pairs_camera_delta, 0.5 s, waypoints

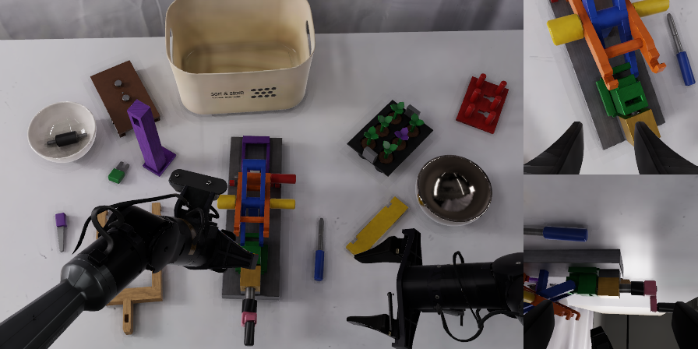R 144 163 889, -76 14 63, -18 89 -41, 84. L -62 102 888, 31 16 94, 91 23 -34, 35. Camera 968, 0 -45 -89

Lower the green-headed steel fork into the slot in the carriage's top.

R: position x=+0 y=+0 z=+0 rotation rx=+0.0 ry=+0.0 rz=-0.1 grip=+1 | L: position x=-145 y=-93 z=+96 rotation rx=+16.0 ry=-0.8 rz=+0.3 grip=+1
